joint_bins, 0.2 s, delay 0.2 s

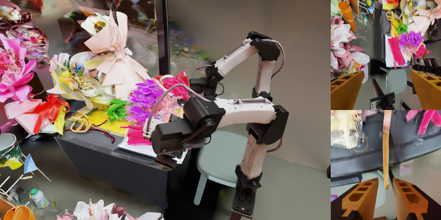R joints 23 97 53 -47 9 26, 261 -147 25, 6 -14 -99, -7 -99 13, 27. L joints 43 92 109 -94 40 30, 288 351 320, 56 -35 -75, 1 -90 43, 94. Camera 99 824 931, 27 -68 -68, -93 -36 -1

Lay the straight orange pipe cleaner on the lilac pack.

128 128 128 128 128 128 73 128 128 128 128 128 128 255
